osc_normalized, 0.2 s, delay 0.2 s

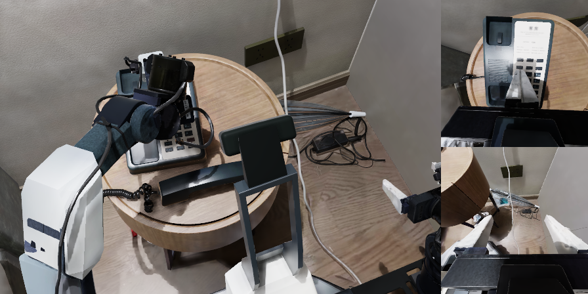R 140 -329 25, 87 1 -50, -2 -100 -4, 101. L 419 70 74, 57 -10 -82, -17 -99 0, 0. Camera -44 127 877, 40 -15 -91, -35 -94 0

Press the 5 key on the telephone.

[0.000, 0.000, 0.000, 0.000, 0.000, 0.000, -1.00, -0.020, -0.014, -0.034, 0.005, 0.002, 0.002, 1.00]
